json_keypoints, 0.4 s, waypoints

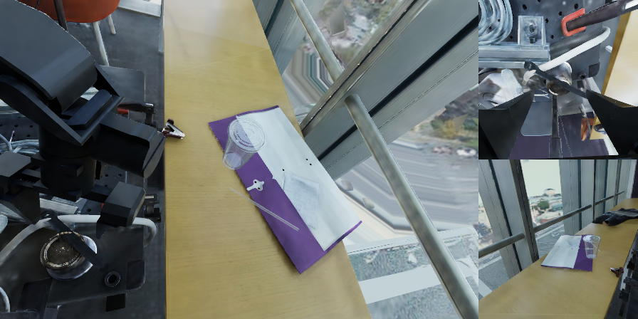R 240 -189 109, -13 -39 -91, 95 -31 -1, 86. Camera 347 -320 518, 37 50 -79, 93 -16 33
{"arm": {"points": [256.3, -142.7, 218.5, 190.0, -172.6, 109.3, 290.7, -205.8, 108.7]}}

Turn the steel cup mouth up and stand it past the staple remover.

{"arm": {"points": [245.8, -171.3, 163.5, 179.4, -199.4, 53.9, 279.0, -235.6, 54.0]}}
